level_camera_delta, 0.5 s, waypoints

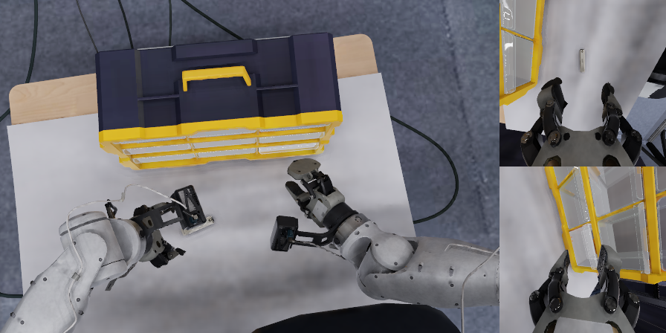R 83 1162 169, -62 37 69, 16 -80 58, 53. L -148 1154 59, 35 92 16, 40 0 -92, 68. Camera 1275, 0 99 16, 100 0 0

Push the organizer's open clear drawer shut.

done
